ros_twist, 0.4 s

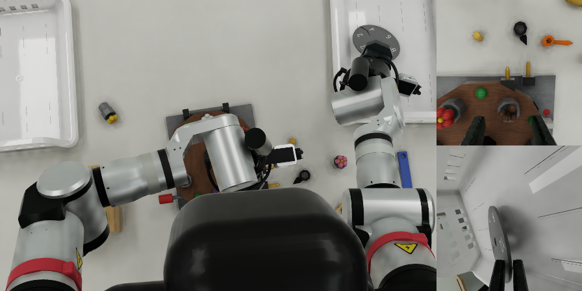R 525 -371 59, 60 -33 -73, -64 35 -68, 7. L 282 -64 115, 1 -21 -98, -100 -9 1, 49. Camera 134 10 1181, 18 -1 -98, -7 -100 0

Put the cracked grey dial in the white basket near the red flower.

right_twist: {linear: {x: -0.003, y: 0.001, z: -0.003}, angular: {x: 0.00, y: 0.00, z: 0.00}}
right_gripper: {position: 0.021}
left_twist: {linear: {x: 0.000, y: 0.000, z: 0.000}, angular: {x: 0.00, y: 0.00, z: 0.00}}
left_gripper: {position: 0.050}
